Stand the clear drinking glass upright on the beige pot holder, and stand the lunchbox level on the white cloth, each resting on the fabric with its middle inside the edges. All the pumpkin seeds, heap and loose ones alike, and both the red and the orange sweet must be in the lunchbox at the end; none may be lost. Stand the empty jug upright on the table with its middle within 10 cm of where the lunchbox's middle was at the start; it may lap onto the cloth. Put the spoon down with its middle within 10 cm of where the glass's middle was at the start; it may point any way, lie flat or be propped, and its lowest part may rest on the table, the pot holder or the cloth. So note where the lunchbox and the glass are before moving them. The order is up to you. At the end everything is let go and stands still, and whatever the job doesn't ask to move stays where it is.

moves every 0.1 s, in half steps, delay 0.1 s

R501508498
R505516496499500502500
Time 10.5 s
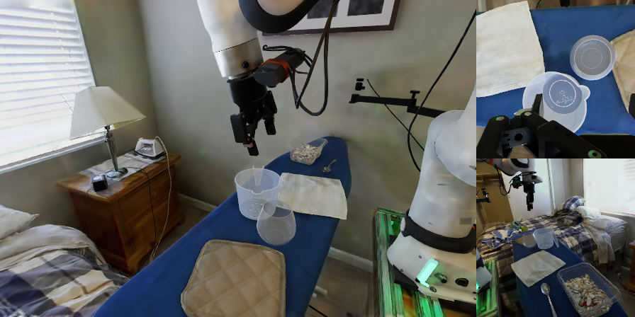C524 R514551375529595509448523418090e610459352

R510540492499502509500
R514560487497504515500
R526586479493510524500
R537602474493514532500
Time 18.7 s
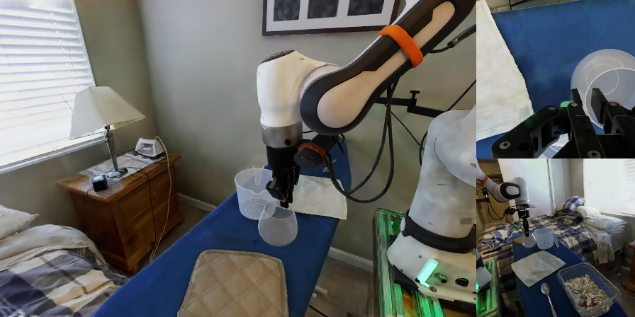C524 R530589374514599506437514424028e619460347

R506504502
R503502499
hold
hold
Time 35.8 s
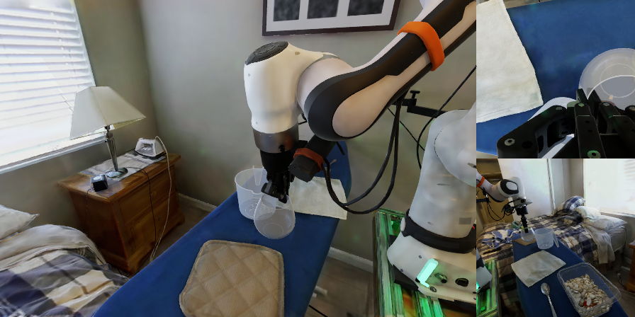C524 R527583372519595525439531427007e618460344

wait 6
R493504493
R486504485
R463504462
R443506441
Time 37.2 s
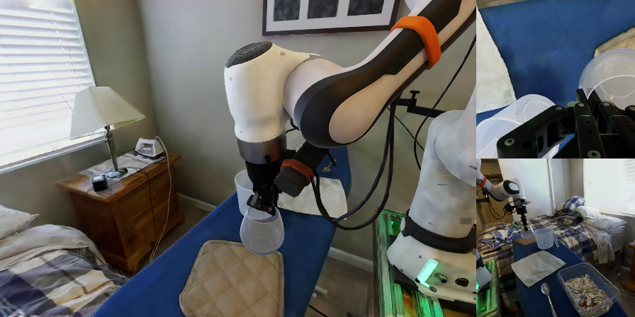C524 R515585356518595524440530426007e606460348

R419540427
R441550455501504496492
R464544478
R478534492
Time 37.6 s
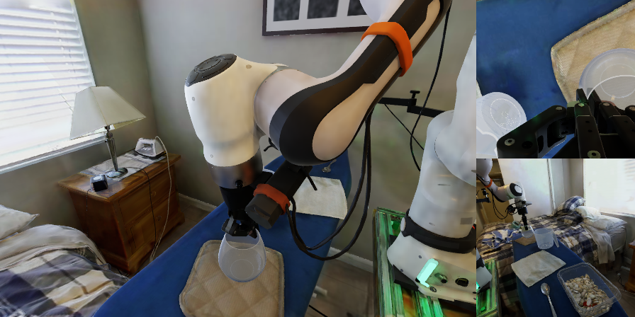C524 R506591346520595523440530426007e593462354

R485520497
R487508501505502503492
R490506500504502505492
R492506502505502503492
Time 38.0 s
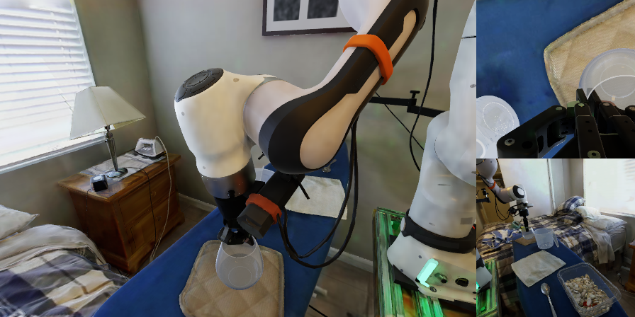C524 R505593346521595523440531426007e588463356

R492506502505502503524
R492506502505502503524
R492506502505500503523
R494506498502500504513
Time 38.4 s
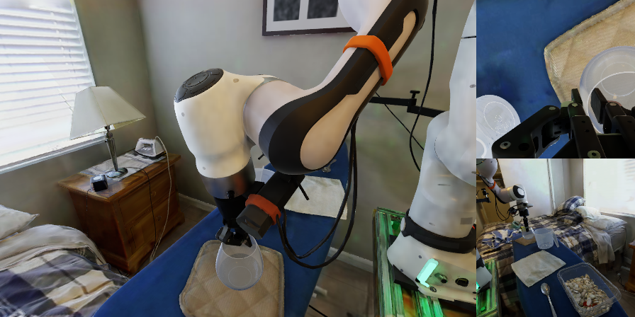C524 R505593346521595524439531427023e588463356

R495504497
R495504497
R497502501
hold
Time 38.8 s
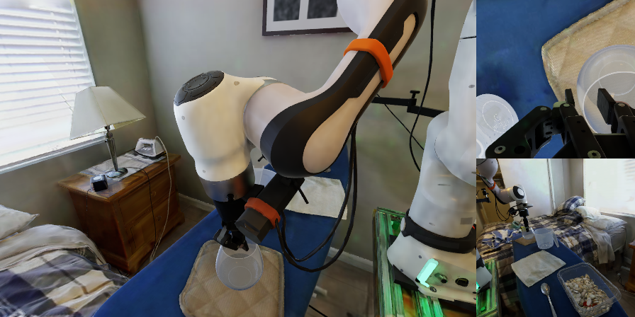C524 R504593346520595524439531427031e588463356

hold
hold
hold
hold
hold
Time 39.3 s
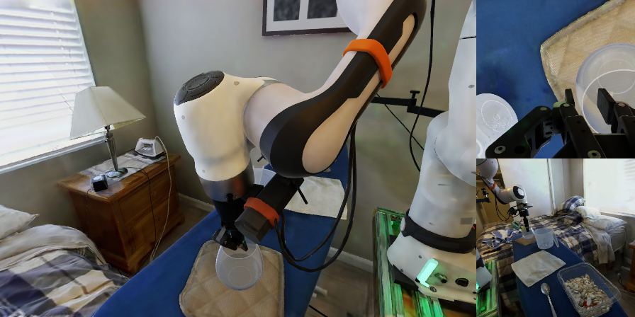C524 R504593346519595524439531427031e588463356

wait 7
R498488499
R496480495
R492454490
R487430486
R499414504499500497510
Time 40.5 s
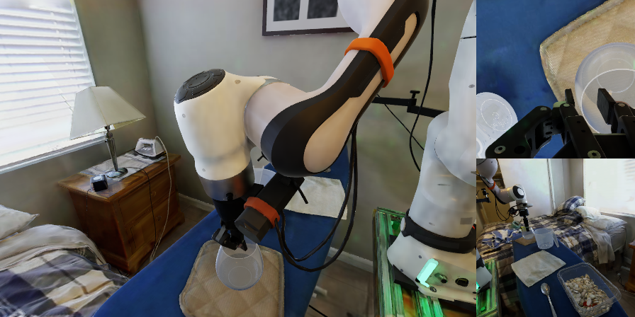C524 R503592346518595524439531427031e589463355

R511408522501500496510
R536416564501500496507
R554426598
R575442631
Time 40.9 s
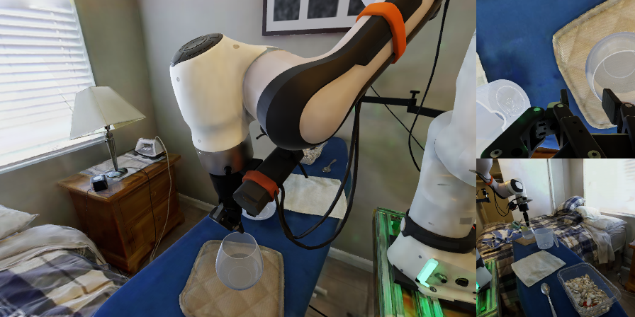C524 R504580352518595526439532427042e597461352

R589454649499498494500
R598466655
R599472653
R597480649498496499500
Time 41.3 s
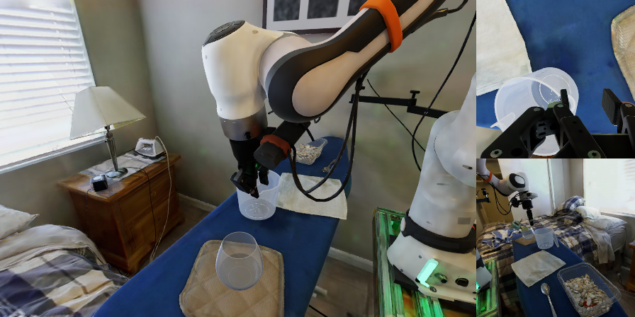C524 R516575377522594527441534427042e608460349

R590486647
R588492651502494501500
R586496654503494499500
R585502656503494499500
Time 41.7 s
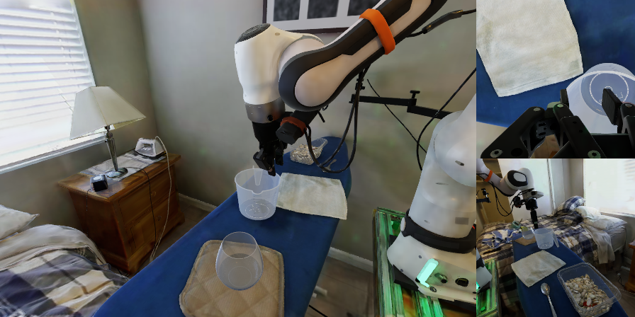C524 R529574401522594527442535427042e615459347

R583506654503494499500
R580512655503492499500
R579516654501492498500
R576518654501494498500
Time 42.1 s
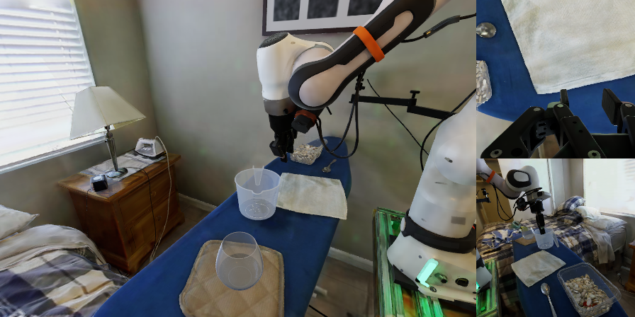C524 R542576425522593530444537426042e616459349

R572520656
R570524660498494499500
R567524663499494497500
R559522657
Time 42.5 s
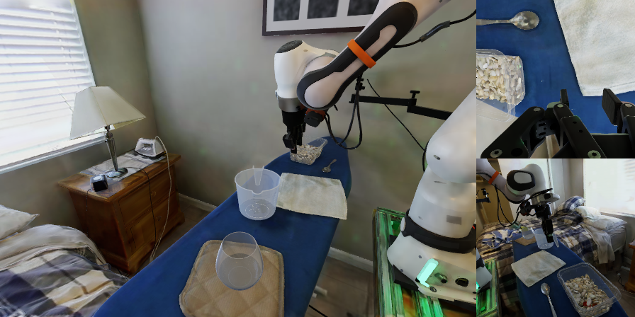C524 R553578445521593531445538425042e614459353

R552520650
R540518629
R532516612
R521512585
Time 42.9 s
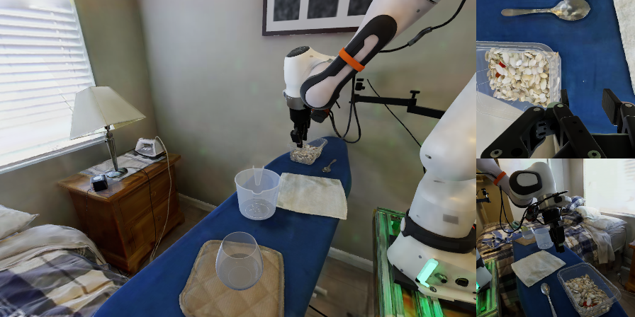C524 R563581467521593531446538425042e610459363

R512508564
R502504543
R500500529
R498500520
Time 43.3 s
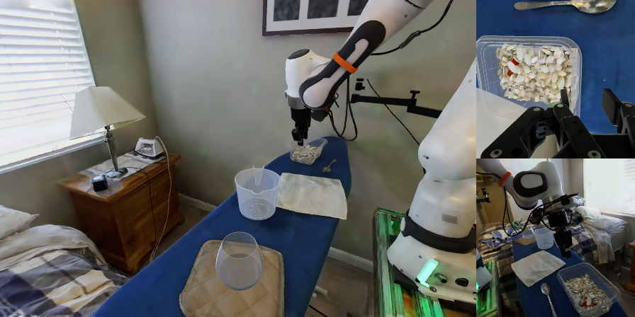C524 R565582472522593531446538425042e607460368

R499498519
R500498517
R500498517
R500500514
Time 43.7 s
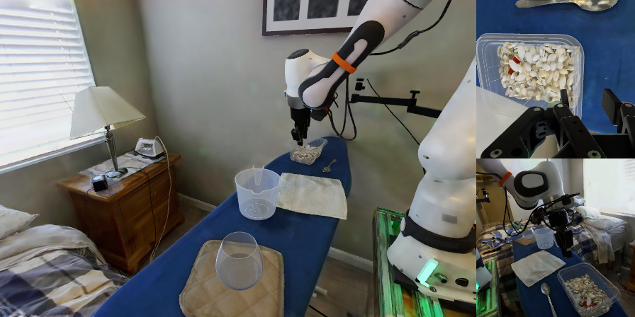C524 R565581474522592531447538425042e607460369

R499502509
R498502503
R496502499
R497500498
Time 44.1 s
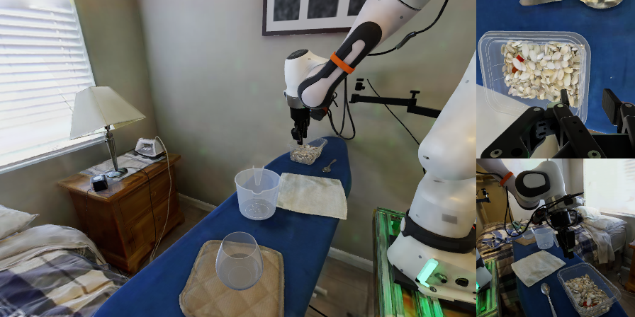C524 R565582475522592531447538424042e606460370

R498498496
R499498497
hold
R502498497
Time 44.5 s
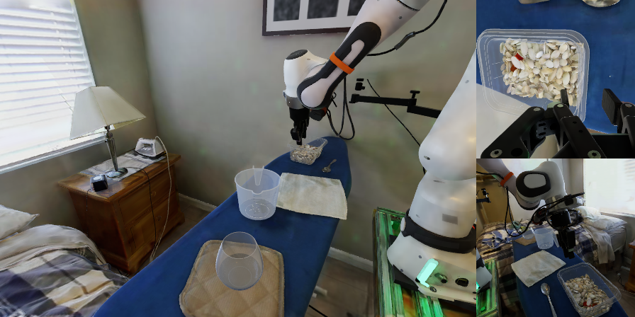C524 R564582475522592531447538424042e606460371

R502498497
R502498497
R502498497
R503508499
R503518502
R506546512
R508574520
R507586525
R509590526
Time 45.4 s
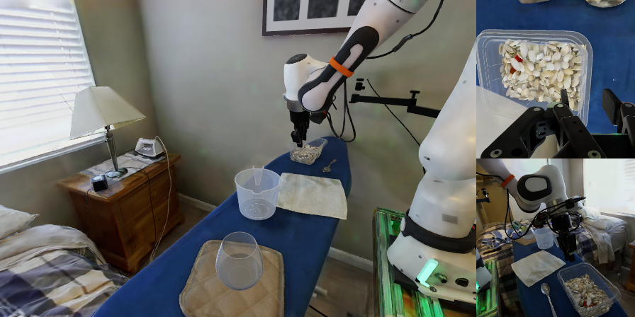C524 R566588477523592531448539424042e604461374

R507568522
R505546521
R500526517
R499516516
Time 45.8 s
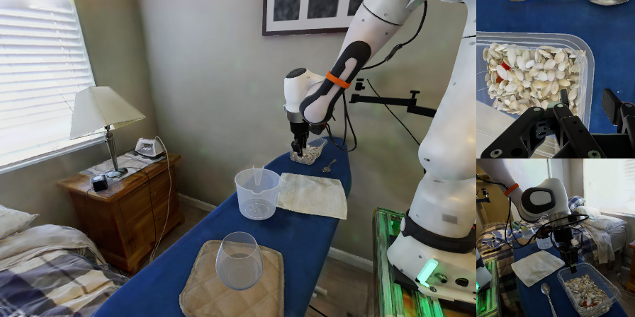C524 R567596478523592530448538423042e601463380

R498510513503500502460
R498508511503500502460
R499508509503502502462
R500508507502502504472
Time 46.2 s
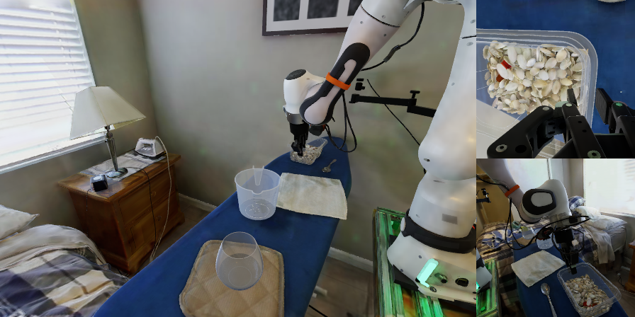C524 R567597479523592531449539423018e601464381

R498508506502502504482
R499508504501502503489
R498508503501502503489
R499508502499500502489
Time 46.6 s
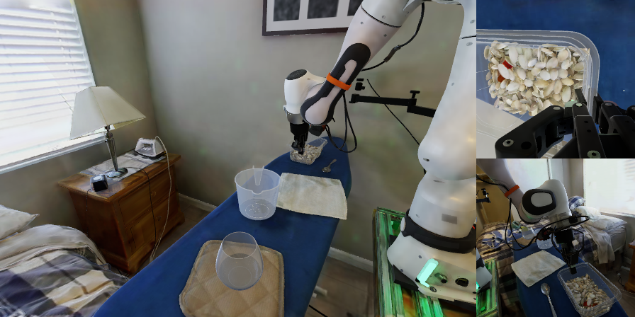C524 R567597480522592532448539424011e601464381

R497508501
R498508499
R498508499
R498506499
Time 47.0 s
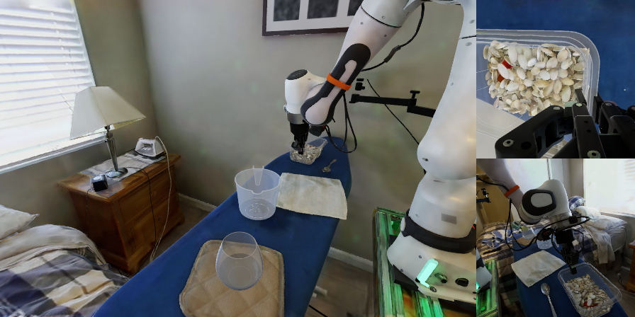C524 R567597480522592532447539424011e601464381

R499500497
R498494496
R496476488
R495460479
R493446471
R493432461
R500432458
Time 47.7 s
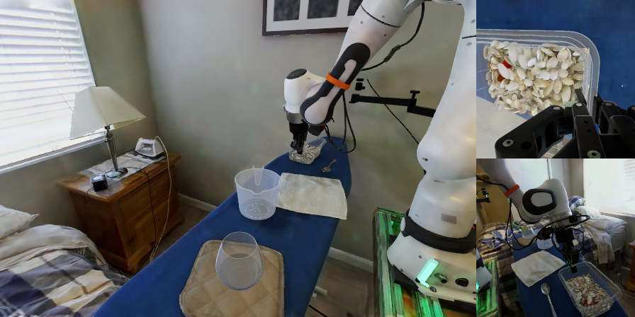C524 R565595479521592532447538425011e601463380

R504436459
R509448462
R511458466
R509466470
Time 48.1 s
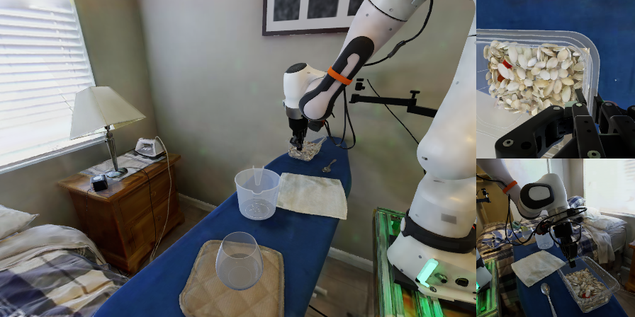C524 R565591477521592533447539425011e603462377

R508468474
R507468476
R507468476
R505470479
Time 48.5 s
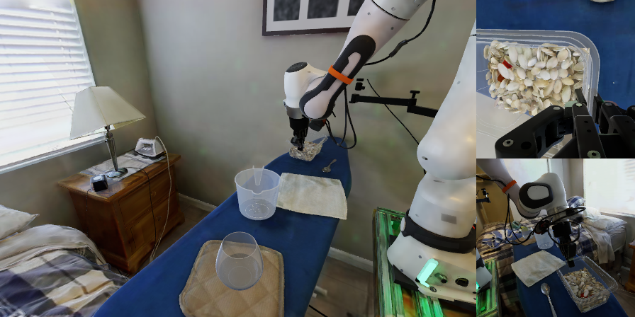C524 R566590476522592531447538424011e604461375

R503474485
R503482492
R504492498
hold
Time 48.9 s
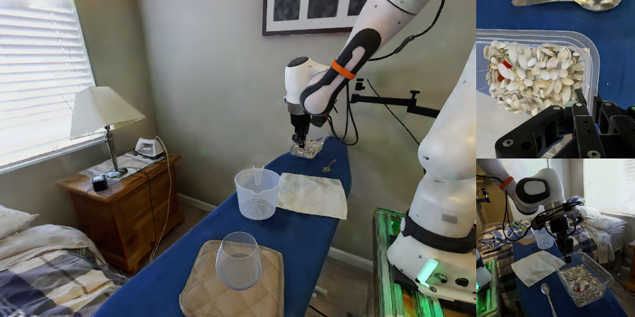C524 R566586474522592532448538424011e606461372

R501506506
R498506506
R495506507
R494506505
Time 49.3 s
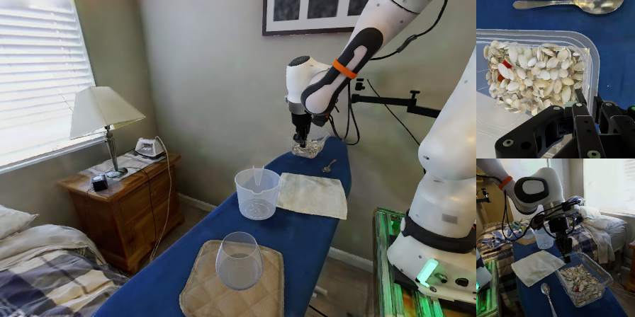C524 R566587473522592531448538424011e606460371

R495506507
R495504507
R495504507
R494500508
R494500508
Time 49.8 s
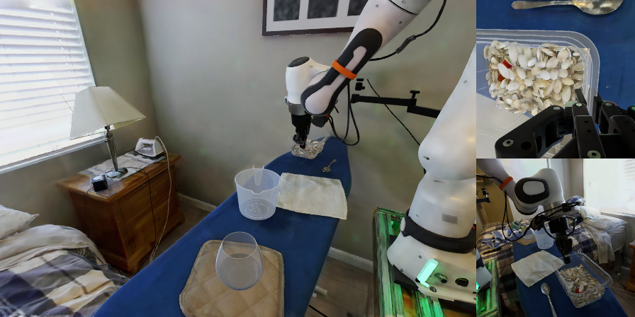C524 R566587473522592531448538424011e606461372

R495500507
R498500503
hold
hold
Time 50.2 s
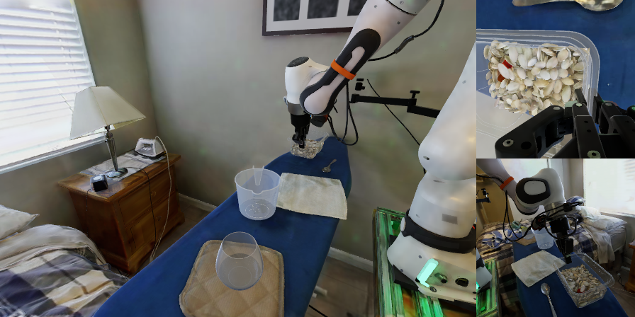C524 R566587474522592531448538424011e605461372

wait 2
R500500493
R499500484
R496500463
R494500442
R490498408
R490492384
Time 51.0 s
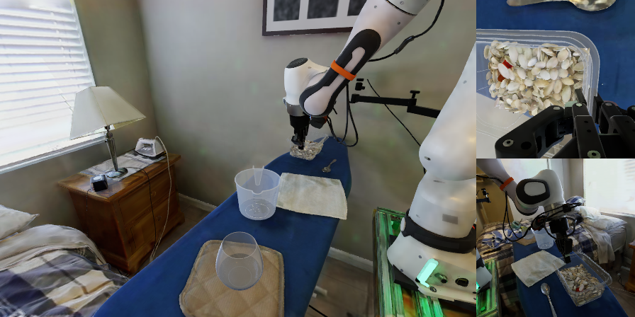C524 R564589470522593531448538423011e606460370

R491482355
R495476338
R499476325
R502478321
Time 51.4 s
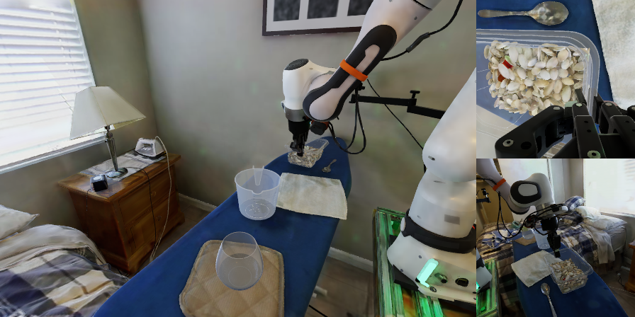C524 R559588451521593531448537423011e611459361

R505488324
R509496329505502496490
R512506345505502496490
R513512361505502496490
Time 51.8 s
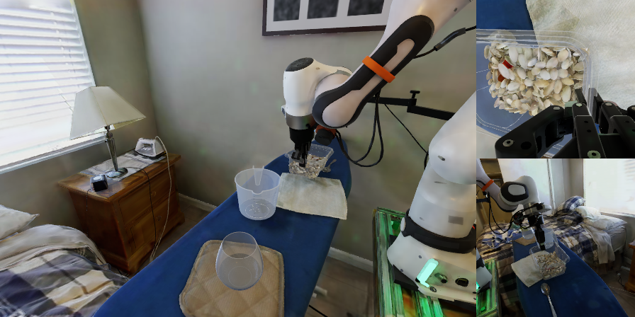C524 R555589426521593531449537422011e619459349

R516516389504504498490
R517518412504504498490
R520522443504504498490
R522526469505504496490
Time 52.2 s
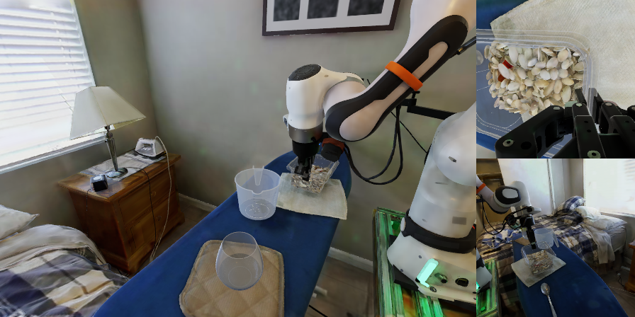C524 R554592411520593531449537423011e624460344

R520524485504504498490
R515520493
R513516499
R512512501
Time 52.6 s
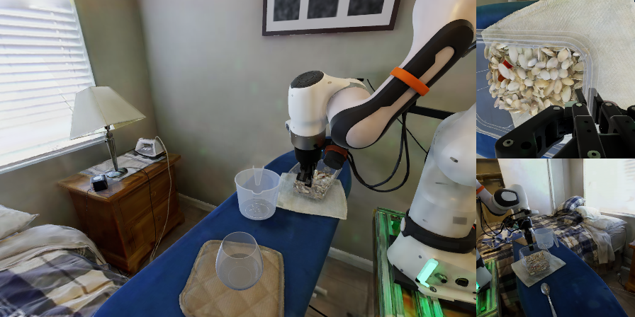C524 R555595409521593531448537423011e624460344

R513512502
R513512502
R513512502504502498531e495498507
R513512502504502498531e495498507
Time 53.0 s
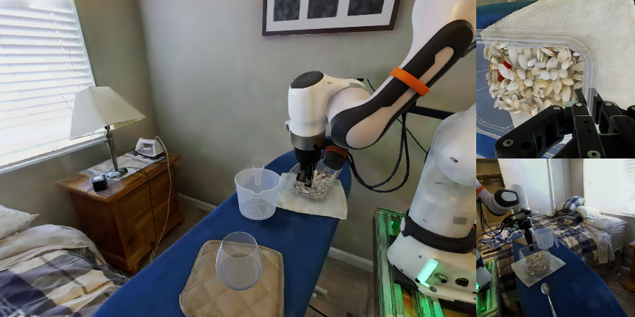C524 R555595409521593531448538423012e623460344

R513512502502500497530
R510510500501500498520
R507506500501500498511
R504502501
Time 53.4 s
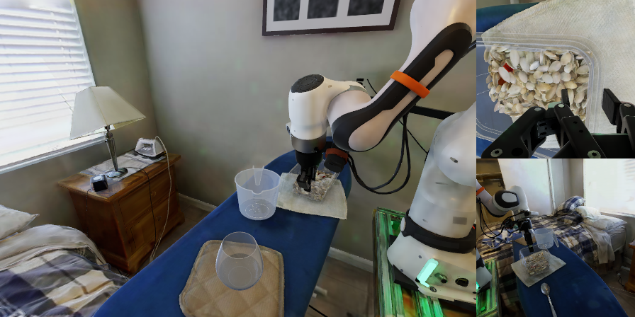C524 R556596409522592532448539424042e623460344

hold
hold
hold
hold
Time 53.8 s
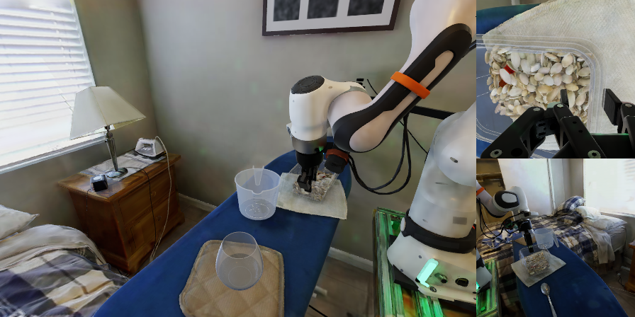C524 R557596410522592533448539424042e622460345

hold
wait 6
R498488496
R495480494
R490452483
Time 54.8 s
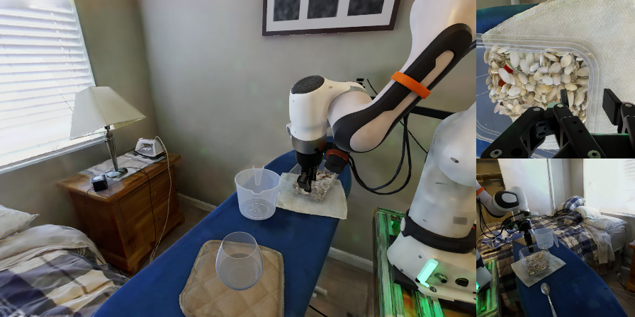C524 R556596409522592533448539424042e623460344

R487426477
R491404484498510503494
R499392494497518505494
R525402527495532511495
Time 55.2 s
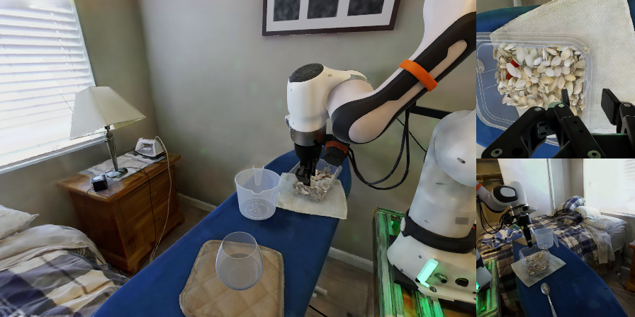C524 R554586408522592533444540427036e630462341

R545416555494542513500
R568442585491558516500
R581460604491572520500
R585484612490582522500
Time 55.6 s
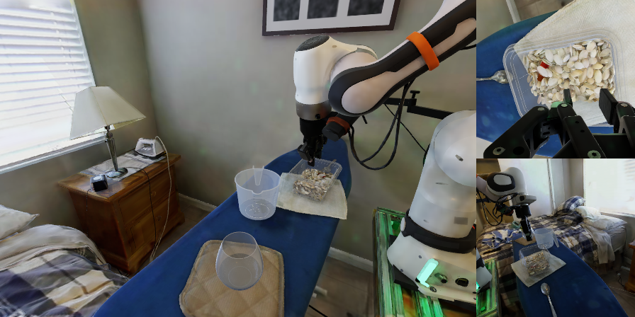C524 R562576419522594527425534444035e636464337

R583498613491586523500
R572518610490588525500
R562534611492588526500
R558550613490588525500
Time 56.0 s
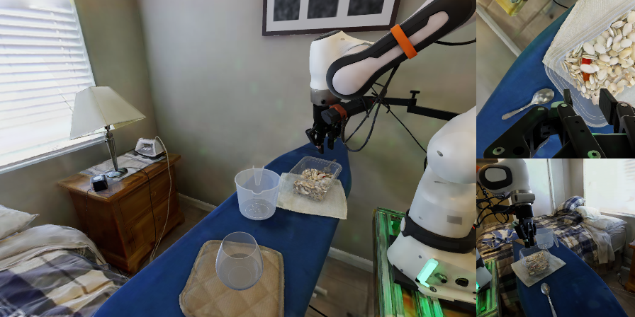C524 R576576435518597515404521481035e631463339

R557558615490588525500
R559568619490588525500
R561572622491588523500
R559574619491578520500
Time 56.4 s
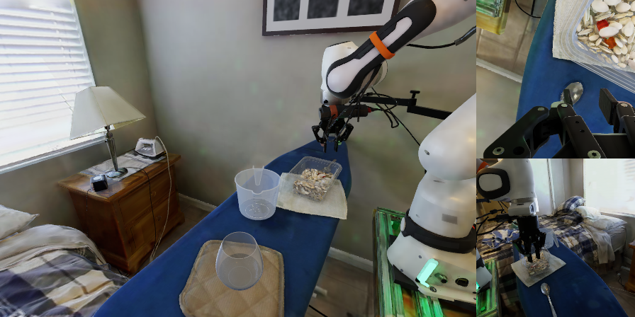C524 R586584450509599506403507524035e622460351

R557572615493570517500
R547564601494554513500
R538556589496544509500
R526542569497530508500
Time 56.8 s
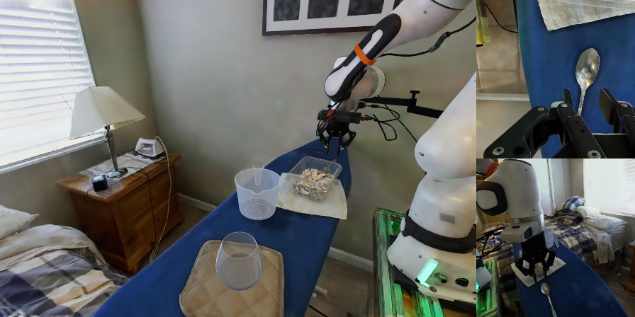C524 R595593464502600501415501552035e615459366

R517530553498522506500
R508518535498512503500
R503510524498506503500
R499504516
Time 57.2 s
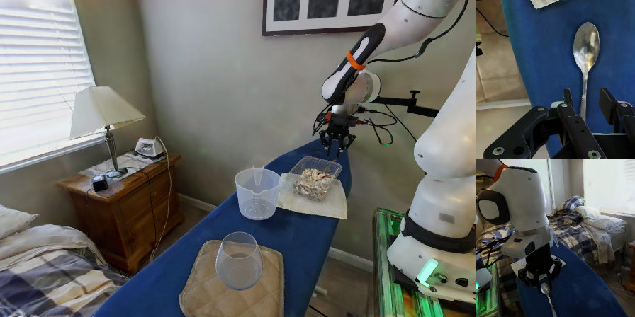C524 R597596469501600500419501559035e612460374

R498502513
R499502509
R499502509
R500502507
